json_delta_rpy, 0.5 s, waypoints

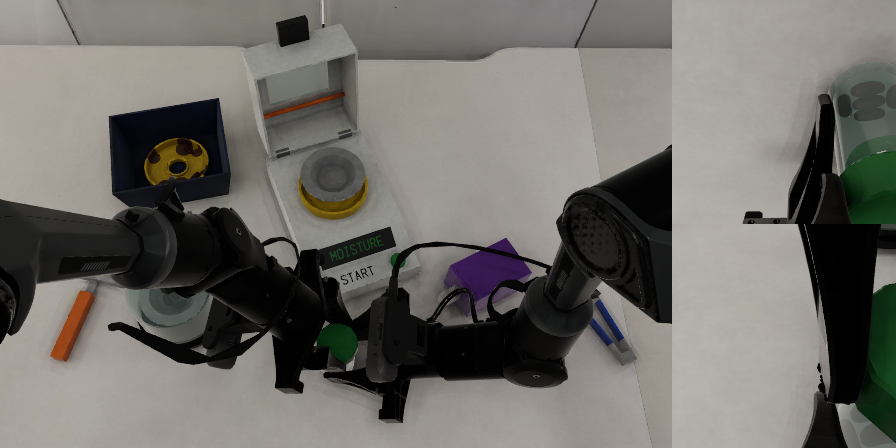R 216 9 17, 8 86 -50, 100 -9 0, 42. L 217 12 64, -6 -49 -87, 99 -13 0, 45. Camera 3 7 713, 49 1 -87, 1 -100 0

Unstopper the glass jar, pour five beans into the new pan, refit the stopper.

{"right": {"position": {"x": 0.5, "y": 0.1, "z": 0.6}, "grip": 0.00}, "left": {"position": {"x": 2.9, "y": -2.5, "z": 39.4}, "rotation": {"roll": -0.1, "pitch": 0.0, "yaw": 0.3}, "grip": 0.00}}
